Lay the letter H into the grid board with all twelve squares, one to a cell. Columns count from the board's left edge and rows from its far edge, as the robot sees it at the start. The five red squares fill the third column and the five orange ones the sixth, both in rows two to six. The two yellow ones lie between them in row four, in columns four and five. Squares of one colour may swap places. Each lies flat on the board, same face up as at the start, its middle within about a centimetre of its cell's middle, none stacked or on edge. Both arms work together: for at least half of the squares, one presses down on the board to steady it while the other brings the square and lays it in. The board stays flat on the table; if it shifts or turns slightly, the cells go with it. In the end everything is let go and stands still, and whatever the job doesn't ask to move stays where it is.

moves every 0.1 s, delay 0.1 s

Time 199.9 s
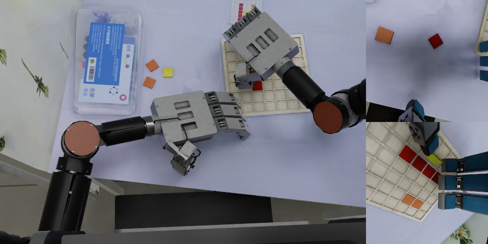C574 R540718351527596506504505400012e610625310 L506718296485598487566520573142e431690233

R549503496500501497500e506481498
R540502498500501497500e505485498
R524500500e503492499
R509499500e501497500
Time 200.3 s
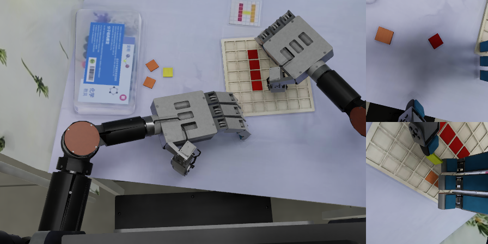C574 R558719350530595506503505400012e612617310 L506718296485598487566520573142e431690233

hold
hold
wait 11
R500505500
R500509501
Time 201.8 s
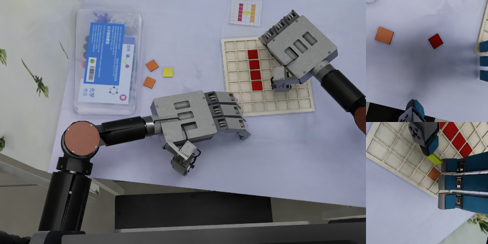C574 R560719350531595506502505400012e612617310 L506718296485598487566520573142e431690233

R499508500
R499505499
R500502499
hold
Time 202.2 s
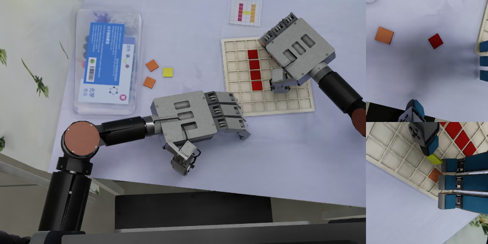C574 R560722351531595506502505400011e612619310 L506718296485598487566520573142e431690233

R500500500500500500522
R500500500500500500522
R500500500500500500510
R500499500
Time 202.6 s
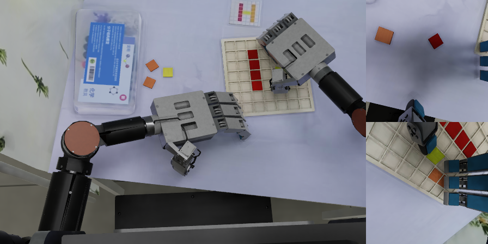C574 R560722351531595506502505400029e612619310 L506718296485598487566520573142e431690233

R500497500
R500495500
R500497505502497501488
R500499510505493502488
